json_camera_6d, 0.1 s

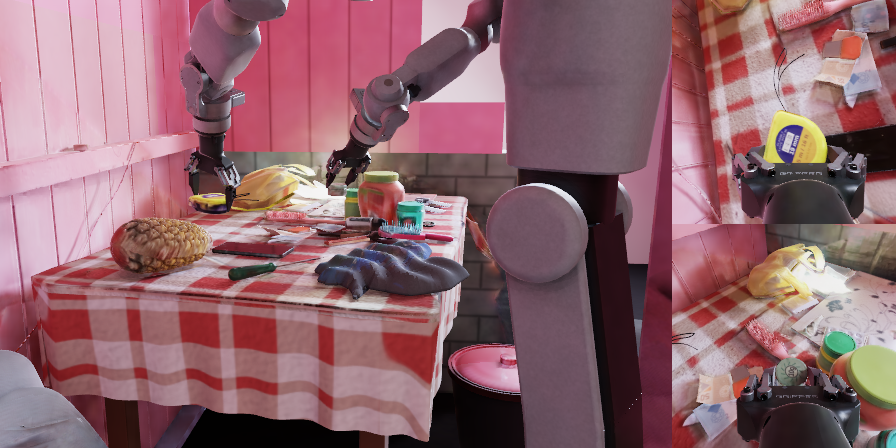R 2 -97 1498, -34 55 77, 89 -7 45, 47. L -269 -46 1348, -9 83 55, 86 34 -38, 88. Camera 329, 0 -98 -21
{"right": {"position": [0.002, -0.097, 1.498], "rotation": [-0.301, -0.833, 0.464, 0.892, -0.074, 0.445], "gripper": 0.047}, "left": {"position": [-0.269, -0.046, 1.348], "rotation": [0.499, -0.439, 0.747, 0.862, 0.341, -0.376], "gripper": 0.088}}

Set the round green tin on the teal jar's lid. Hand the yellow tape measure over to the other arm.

{"right": {"position": [0.020, -0.099, 1.466], "rotation": [-0.391, -0.820, 0.418, 0.821, -0.106, 0.561], "gripper": 0.001}, "left": {"position": [-0.239, -0.060, 1.360], "rotation": [0.605, -0.421, 0.675, 0.794, 0.380, -0.475], "gripper": 0.047}}
